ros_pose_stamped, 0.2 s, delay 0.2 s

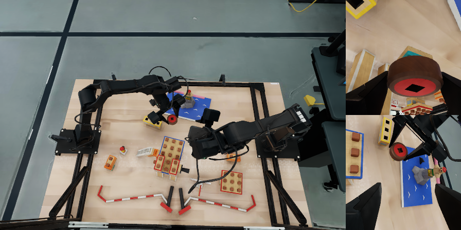R -7 -69 268, 57 44 -69, 82 -24 53, 54. L 99 29 113, -35 -36 -87, 62 -78 8, 51. Camera -307 13 1034, 42 1 -91, 2 -100 0
right_pose: {position: {x: -0.0070, y: -0.0693, z: 0.2677}, orientation: {x: 0.681, y: 0.618, z: 0.392, w: 0.033}}
right_gripper: {position: 0.0541}
left_pose: {position: {x: 0.0994, y: 0.0291, z: 0.1132}, orientation: {x: 0.916, y: 0.307, z: -0.229, w: 0.120}}
left_gripper: {position: 0.0514}

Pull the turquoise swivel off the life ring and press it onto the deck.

right_pose: {position: {x: 0.0106, y: -0.0607, z: 0.2515}, orientation: {x: 0.679, y: 0.618, z: 0.394, w: 0.035}}
right_gripper: {position: 0.0537}
left_pose: {position: {x: 0.0918, y: 0.0315, z: 0.1239}, orientation: {x: 0.931, y: 0.257, z: -0.224, w: 0.131}}
left_gripper: {position: 0.0109}
